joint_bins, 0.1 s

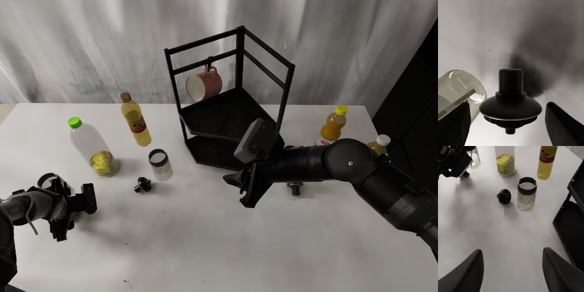R joints 33 79 -69 42 45 -56, 280 -8 288, 31 72 -61, 92 -40 0, 52. L joints 25 97 -38 42 13 57, 277 481 41, 29 37 -88, -88 -27 -40, 68. Camera 2 1 717, 62 5 -79, 5 -100 -3

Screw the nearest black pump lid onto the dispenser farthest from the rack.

128 128 128 128 128 128 136 128 130 128 137 126 119 173
